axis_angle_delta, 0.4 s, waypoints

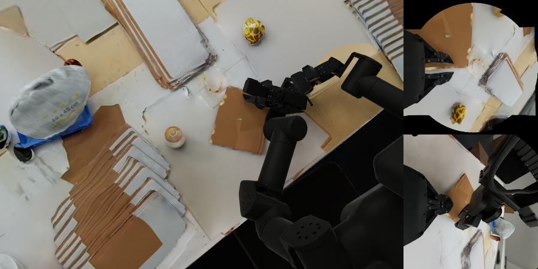R 437 -12 24, 10 88 -47, 99 -11 1, 0. L 501 30 30, 55 17 -82, 63 -73 27, 28. Camera 195 403 1412, 18 -11 -98, -51 -86 0

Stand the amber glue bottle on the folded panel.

right position: -0.2 -0.1 -0.2; rotation: -0.60 0.47 0.65 0.6
left position: -4.9 3.0 5.3; rotation: 0.88 0.29 0.37 0.5; gripper: 4.6
